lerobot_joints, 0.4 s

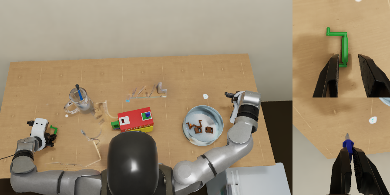R joints -86 -80 89 50 -83 -58 -17, 311 -396 152, 39 -10 -91, 25 97 1, 6. L joints -29 91 -68 24 -83 9 -32, 230 362 38, 46 -18 -87, -23 -97 8, 25. Camera -42 -15 1046, 39 -3 -92, -4 -100 1
{"right_j1.pos": -85.6, "right_j2.pos": -80.0, "right_j3.pos": 89.2, "right_j4.pos": 49.6, "right_j5.pos": -83.5, "right_j6.pos": -58.3, "right_j7.pos": -17.4, "right_grip.pos": 7, "left_j1.pos": -29.4, "left_j2.pos": 91.1, "left_j3.pos": -68.0, "left_j4.pos": 23.9, "left_j5.pos": -82.9, "left_j6.pos": 8.6, "left_j7.pos": -31.8, "left_grip.pos": 30}

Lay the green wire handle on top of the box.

{"right_j1.pos": -85.6, "right_j2.pos": -80.0, "right_j3.pos": 89.2, "right_j4.pos": 49.6, "right_j5.pos": -83.5, "right_j6.pos": -58.3, "right_j7.pos": -17.4, "right_grip.pos": 0, "left_j1.pos": -30.1, "left_j2.pos": 84.6, "left_j3.pos": -68.3, "left_j4.pos": 30.7, "left_j5.pos": -80.4, "left_j6.pos": 7.3, "left_j7.pos": -31.6, "left_grip.pos": 30}
